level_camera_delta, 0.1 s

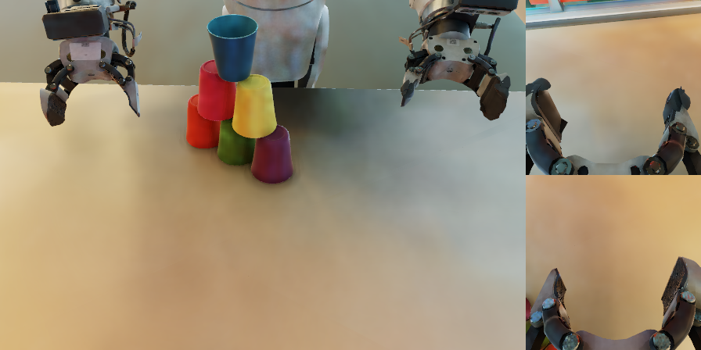R -228 397 509, 14 60 -79, -99 2 -15, 108. L 250 365 500, -16 25 -95, -99 -1 17, 108. Camera 595, 0 70 71, 100 -1 0

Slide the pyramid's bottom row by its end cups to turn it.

R502507514499490499479 L491510508501508498476
